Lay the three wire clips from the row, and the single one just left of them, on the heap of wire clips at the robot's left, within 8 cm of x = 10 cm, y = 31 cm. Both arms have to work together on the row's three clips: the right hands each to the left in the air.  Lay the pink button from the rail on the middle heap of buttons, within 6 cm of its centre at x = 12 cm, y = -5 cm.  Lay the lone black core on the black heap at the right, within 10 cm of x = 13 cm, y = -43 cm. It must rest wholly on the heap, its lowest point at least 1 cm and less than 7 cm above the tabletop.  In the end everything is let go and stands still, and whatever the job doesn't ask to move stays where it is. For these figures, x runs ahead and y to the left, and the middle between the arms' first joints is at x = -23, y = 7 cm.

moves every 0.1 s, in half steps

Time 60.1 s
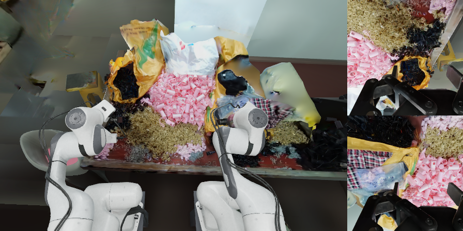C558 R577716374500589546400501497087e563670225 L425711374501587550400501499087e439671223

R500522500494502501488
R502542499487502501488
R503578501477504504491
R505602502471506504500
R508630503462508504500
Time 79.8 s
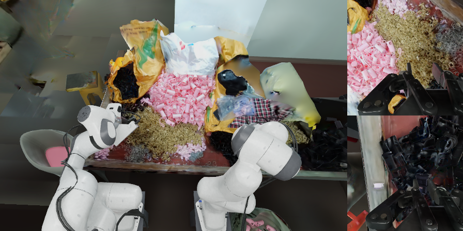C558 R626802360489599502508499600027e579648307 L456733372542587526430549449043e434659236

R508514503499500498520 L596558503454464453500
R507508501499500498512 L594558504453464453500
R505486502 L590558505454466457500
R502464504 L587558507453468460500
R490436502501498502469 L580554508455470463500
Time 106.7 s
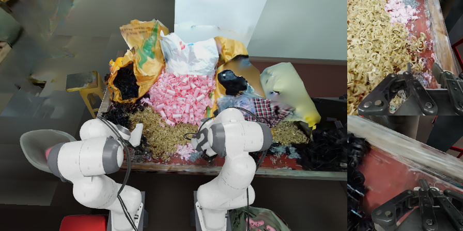C558 R572812350520586454408501461002e562651322 L473789364568573494491500400043e437645299

R498490501 L685468495500498480500
R493470510500504504498 L685476497500498480500
R491452519501506508498 L684482498500496480500
R486436526501522526498 L684490504498496481500
R481424531499536542498 L684498509499498483500
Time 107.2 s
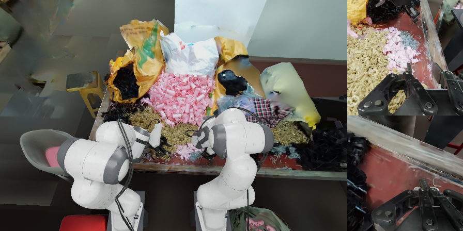C558 R571809352513588454406496466002e564651320 L507781361577563493492500400043e444645298

R481420531496544554498 L683512511500498485500
R482422532493546558498 L684524513500498485500
R480428529492542556498 L673536514501498487500
R474436529491538552498 L664546513501500488500
R472444526490532546498 L647552515502498490500
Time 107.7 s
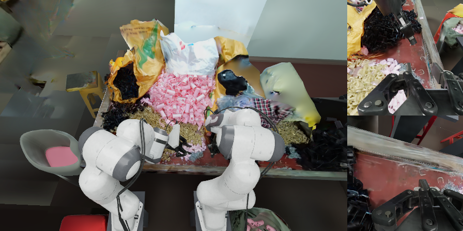C558 R571799356477585453405469492002e569649315 L535779359584554492492499400043e453647305

R471452522490526542498 L636556515503498492500
R473462519492518535498 L621560515502498495500
R474470516493514527498 L610562514
R476478515497510521498 L594562513
R475482513498506516498 L582562511
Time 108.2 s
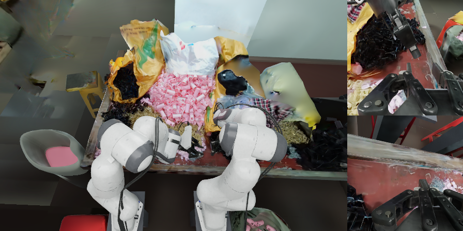C558 R570794358458578453411455505002e572650317 L556784360587549491491498400043e463653315

R477484513499502513498 L566558510
R479484512499502512498 L554554508503496503500
R479484512499502512498 L541548508503496503500
R479484512500502511498 L532542507503496503500
R483486510500502509498 L525538506504496505500
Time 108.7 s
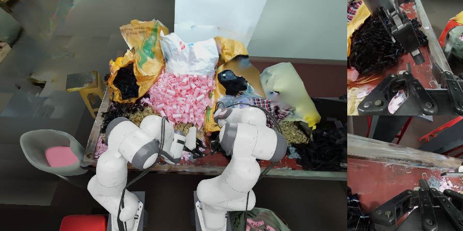C558 R568793358455576453413452507002e572650317 L562787360587548491491498400043e468656318

R488492508 L522534505504496505500
R493496503 L520532504504496505500
L519530503503498503500
L517532503
L517532503
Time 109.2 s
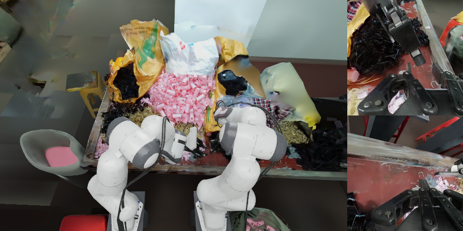C558 R567792359453575453414450507002e572650318 L563788360587549492491499400043e468657319

L514528502
L512520501
L505510502
L502502504
L499496503
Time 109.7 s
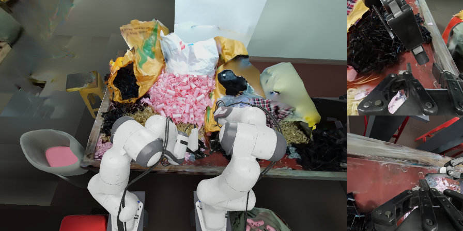C558 R567792359453575453414450507002e572650318 L565792361586550493492500400043e471659321

L496494502
L496494500
L496494500
L496496500
L496496500
L496494500
L496496500
L496496500
L497496499500500500460
L497496497500500500460
L497496497500500500461
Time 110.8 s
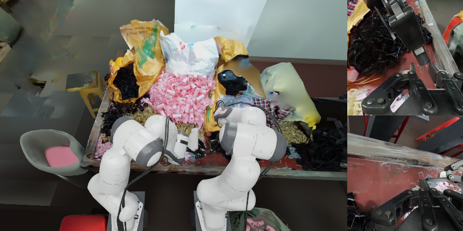C558 R567792359453575453414450507002e572650318 L565792361586550493492500400025e471659321

L497498497500500500471
L499498498500500500480
L501498497500500500483
L501498497500500500483
L501498497500500500483
L501498497
L501498497
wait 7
R502500499502500499514
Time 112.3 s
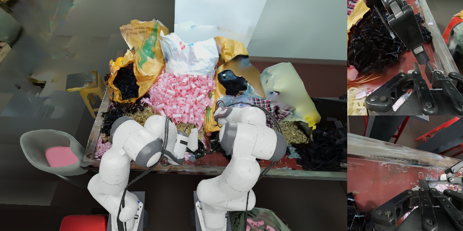C558 R567792359453575453414450507003e572650317 L565792361586550493492500400017e470659321

R502500499502500499505
R502498499
R497496499500498500495 L505500498
R505496502 L503502501
R507492501 L503502501
R512484501 L503502501
R515478500 L503502501
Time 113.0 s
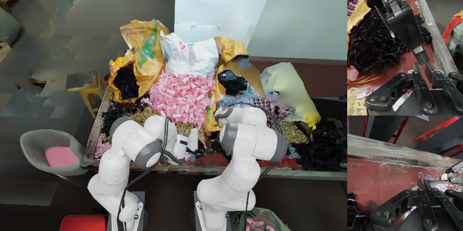C558 R567791359452575454414450507007e572650317 L565791361586550494493500400017e470658320

R520472500 L503504501
R523468498 L502506499
R532482488498502496505 L487502501
R538498478496506495505 L473498503
R531514473490522487500 L445492505
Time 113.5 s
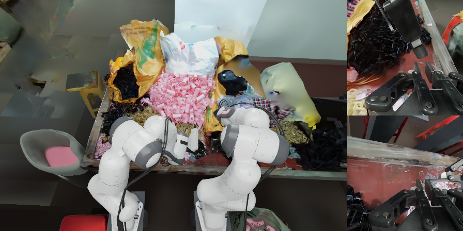C558 R571789359452576456413451511012e572649314 L565791360586550494492500400017e469658320

R522524470486538478500 L417484507500500504490
R511534471483556468500 L379476504501500508490
R503536472482568464500 L353470501501502513490
R494532476482574466500 L329468496500502515490
R491528480483576468500 L316468491498502516490
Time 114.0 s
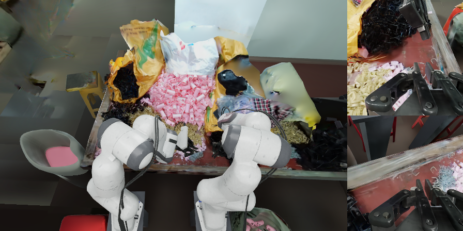C558 R572796354452580464417472548012e573648312 L544790363582557495493502400017e461653315

R490524483483574473500 L311470489498502516490
R489522485485570476500 L309474486497502517490
R491520489486564480500 L311480485497502517490
R491520491488560483500 L314484483497500517490
R492518493489556485500 L317490484499500518490
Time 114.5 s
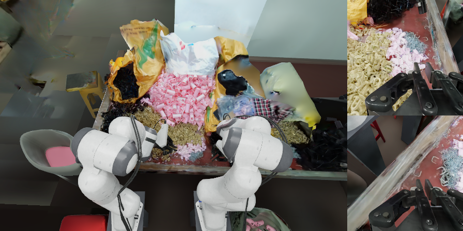C558 R571802352452584476442490581012e572647309 L509788365575566495493501400017e448646305

R493518494491552489500 L319494483499500518490
R494514496491544491500 L322498484499500518490
R495514498492540493500 L324502485497500517490
R496510500495534494500 L334508487497500517490
R495508502495528494500 L344512490498500516490
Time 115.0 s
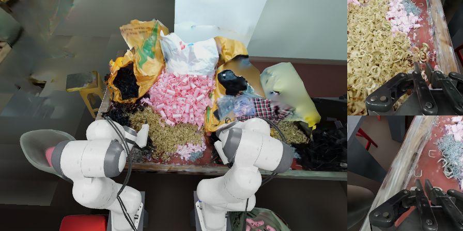C558 R570805350451586484466498594012e572647308 L476790364566575496493502400017e439644299

R495506502496522495500 L362518490498500514490
R495504504498516496500 L375522491497502512490
R494502505499510498500 L393528491499502512490
R494500505 L404534491499504512490
R494500505 L420542492498504510490
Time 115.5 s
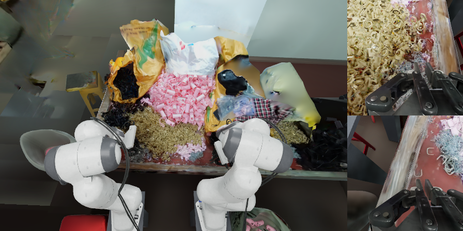C558 R570806350451586487475501597012e572647308 L456793363561579498495501400017e435645300

R494500507 L430548496498506510490
R496500506 L445548501498506510490
R495500504 L458546504498506510490
L469536505497506508490
L475526507499504507490
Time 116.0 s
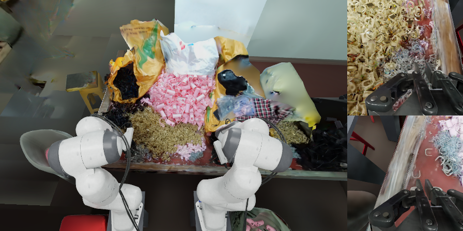C558 R569806351452587487475501597012e572647308 L450799362559581496493500400017e435646305

L479518507
L481514506
L483512506
L483510506
L486510504
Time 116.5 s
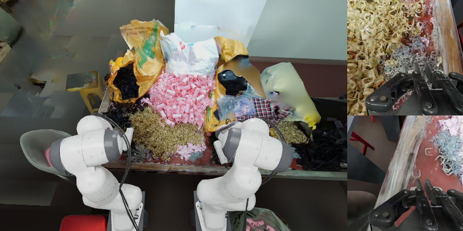C558 R570806351452587487475501597012e572647308 L449800363558582496493500400017e435646307

L490508502
L492504501
L496502500
hold
hold
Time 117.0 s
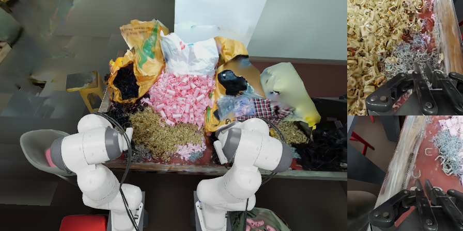C558 R570806351452587487475501597012e572647308 L448801364557582496492500400017e435647309

hold
hold
hold
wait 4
R486502498500502500500 L504508498
R472506495500506500500 L504520498
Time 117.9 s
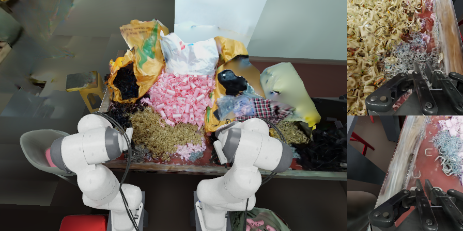C558 R569806351452587487476501597012e572647308 L448801363557582496492500400017e435647309

R460510494500510500500 L504526498
R456512491502510499500 L503532501
R468510493502508499500 L502528504
R478512495 L500522509
R484514498 L499518512
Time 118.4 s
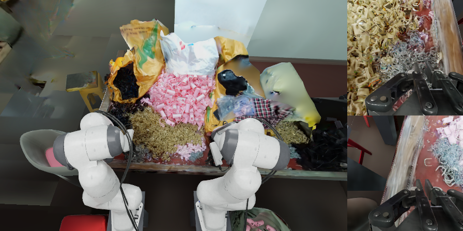C558 R562808349450586490482500598012e570647309 L448804362557582494491499400017e436648312

R491516500 L499514512
R496518500 L500512511
R499520498 L500510509502496499526
R500520500 L500510509502496499526
R500518500 L500510509502496499526
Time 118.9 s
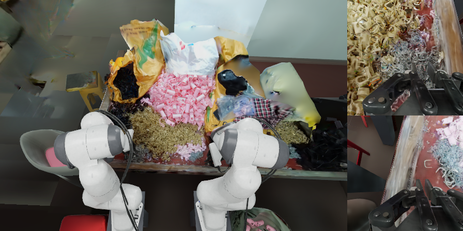C558 R561809349450586492483499598012e570647309 L448805362557582494492499400031e436649313

R500516500 L501508508502498499517
R501516502 L500500504502498499508
R501516502 L497492503
R501516502 L496486502
R502514504 L496486502
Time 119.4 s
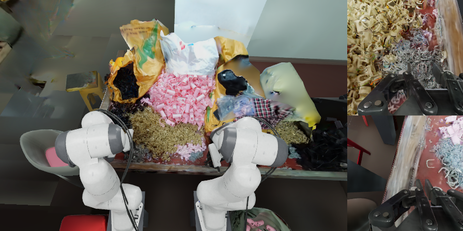C558 R561810348451586491482500598012e569647311 L448805363557582496492500400044e436649314

R501512506 L497486499
R501512508 L499486498
R501510508 L500486496
R503508507 L500486496
R502508505 L500486496
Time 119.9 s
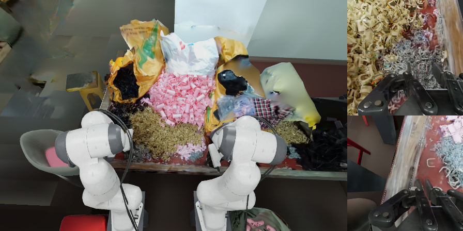C558 R561811348451587491482500598012e570648313 L447805364557582496493500400044e436649314

R502506505 L500488496
R501504506 L499488494
R501504506 L500492491
R500504504 L502494490
R502502504 L502496490
